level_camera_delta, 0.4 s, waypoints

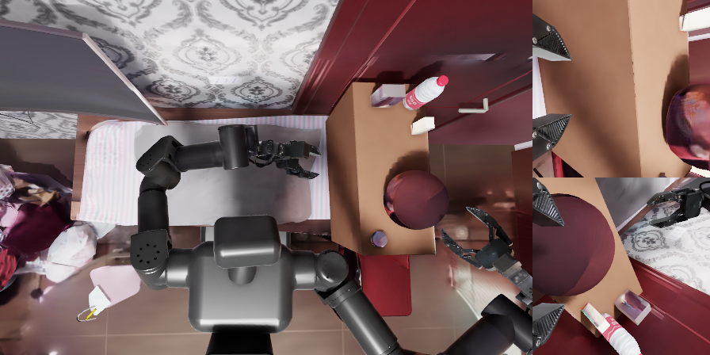R 584 920 -17, -38 61 70, 64 -37 67, 85. L 232 1115 163, 80 60 -10, -12 0 -99, 63. Camera 1607, 5 99 10, 100 -5 0

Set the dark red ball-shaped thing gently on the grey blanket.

R586591484460485482499 L541453465513515486499
